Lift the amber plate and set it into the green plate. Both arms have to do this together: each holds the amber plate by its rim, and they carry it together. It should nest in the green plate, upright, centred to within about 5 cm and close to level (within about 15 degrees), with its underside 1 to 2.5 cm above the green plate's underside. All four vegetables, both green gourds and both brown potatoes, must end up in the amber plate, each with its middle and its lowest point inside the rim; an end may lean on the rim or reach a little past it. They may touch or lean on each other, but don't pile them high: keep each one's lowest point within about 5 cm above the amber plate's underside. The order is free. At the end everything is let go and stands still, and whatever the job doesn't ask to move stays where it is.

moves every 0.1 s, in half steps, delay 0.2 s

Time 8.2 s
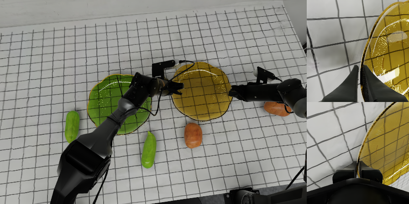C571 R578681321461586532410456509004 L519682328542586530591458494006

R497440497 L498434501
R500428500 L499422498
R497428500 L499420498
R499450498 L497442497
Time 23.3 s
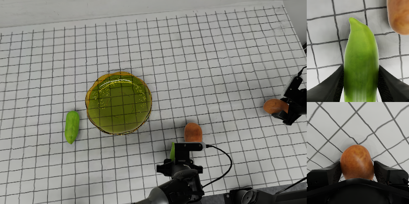C571 R622682307484596522444509418062 L521684257498597524600503498044

R501488502 L497486503
R501472502 L498470501
R501448502503500497490 L498446501
R503424500506500498490 L500422500
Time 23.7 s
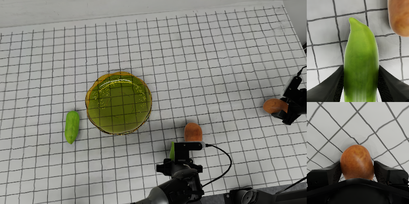C571 R622682308484596523444510418062 L521684257497597524600503499044

R500414497506500498490 L500412497
R499416493505500496490 L499416493
R499442493 L498442491
R501466492 L498466491
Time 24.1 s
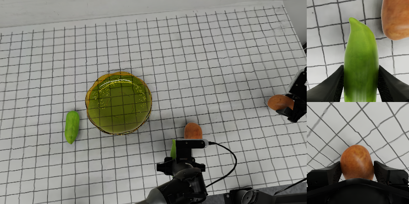C571 R622671309486595526444514418062 L521673258497597525600503500044

R500482494 L499482493
R500486494 L500486494
R500486494 L502486496
R500486494 L502486493
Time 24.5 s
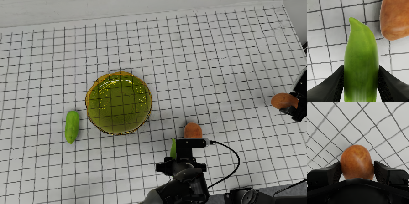C571 R622669308486596526444514419062 L520671258496597525600504500044

R500488497 L502486496
R502492499 L502490499
R503496500 L502496499
hold
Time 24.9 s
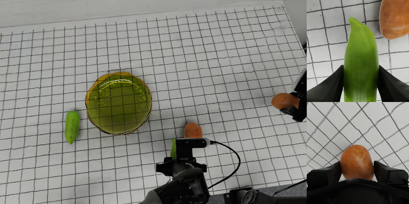C571 R622667308486596526444514418062 L520669257497597525600503500044

hold
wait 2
L481490521499502498490
L461478541497506500490
L464482535
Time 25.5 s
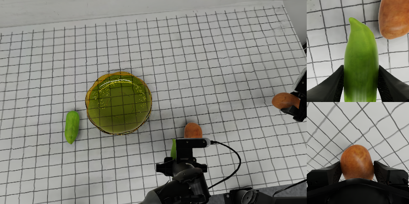C571 R622667308487596526444514418062 L520669257498597525600503499044

L455484543498506501490
L448488547500506503490
L440486553500508503490
L455490540498506501490
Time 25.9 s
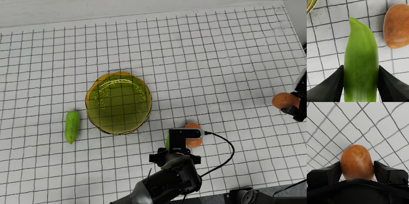C571 R622667308487596526444514418062 L515664264499597524600502497044

L454494542498508501490
L451498547497508503490
L444498558497510503490
L459498545498508501490
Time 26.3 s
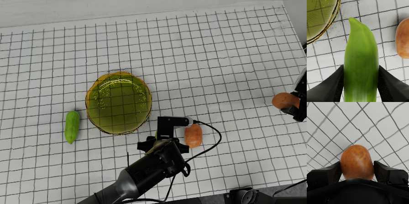C571 R622667308487596526444514418062 L505662272499597522600503493044

L459502548500508500490
L459504553499508498490
L452506564499510498490
L463506552499508498490
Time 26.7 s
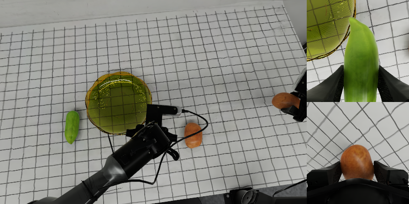C571 R622667308487596526444514418062 L497661280498598521599504489044

L463508552500508497490
L460512558500510497490
L453516566499510498490
L466514552499508498490
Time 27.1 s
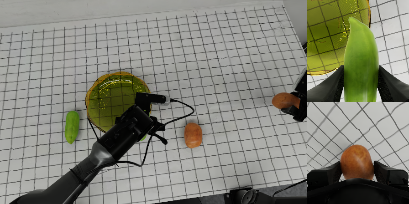C571 R622667308487596526444514418062 L490661289500598519599503485044

L462512551502508499490
L455512552502508499490
L447514561502510496490
L458512549502506499490
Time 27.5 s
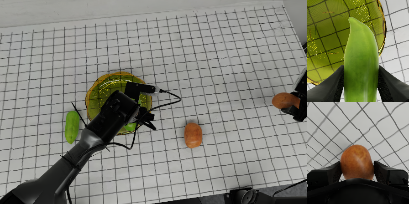C571 R622667308487596526444514418062 L482662296501598518598503480044

L455512549503506497490
L449512548503506497490
L440514556503510497490
L454512544503506497490
